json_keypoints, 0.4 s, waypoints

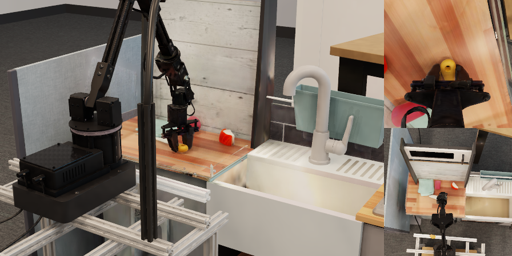R 317 44 14, 0 0 -100, -93 37 0, 25. Camera -783 -785 534, 77 55 -33, 58 -81 0
{"arm": {"points": [317.1, 44.2, 134.5, 338.4, 35.9, 14.5, 296.1, 52.7, 14.5]}}

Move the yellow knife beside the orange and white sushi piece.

{"arm": {"points": [318.9, 37.8, 191.8, 329.1, 34.4, 71.9, 310.6, 41.7, 71.8]}}
